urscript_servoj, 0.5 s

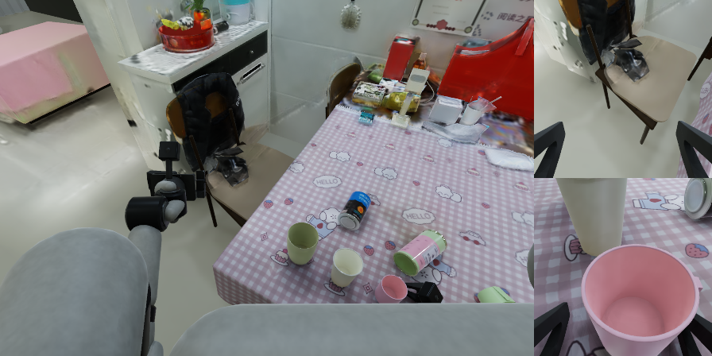R joints 13 65 -43 -79 29 -52 -16, 306 -241 21, 66 66 -35, 71 -71 0, 83. L joints 18 18 11 -128 13 47 -4, 557 280 194, 87 1 -50, 0 -100 -1, 89. Torso joints 720. Base. Camera 62 58 698, 70 0 -72, 0 -100 0
servoj([0.2308, 1.1318, -0.7571, -1.3815, 0.5079, -0.8989, -0.2714]) # right
rq_move(20) # right
servoj([0.3219, 0.3128, 0.1901, -2.2379, 0.2269, 0.8150, -0.0783]) # left
rq_move(2) # left
set_torso([0.720])
set_base([0.000, 0.000, 0.0000])

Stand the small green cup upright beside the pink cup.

servoj([0.2307, 1.1909, -0.7838, -1.4380, 0.5107, -0.9041, -0.2444]) # right
rq_move(18) # right
set_base([0.000, 0.000, 0.0004])
